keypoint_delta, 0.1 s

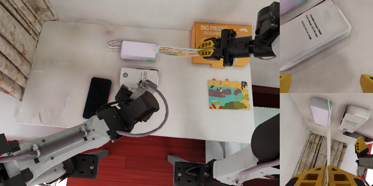R 190 510 273, -78 59 23, -5 31 -95, 2. L -4 644 158, 21 78 59, 84 16 -51, 84. Camera 698, 0 97 26, 100 0 0

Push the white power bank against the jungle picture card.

R462510525500509481499501489 L501505497489488530480497494
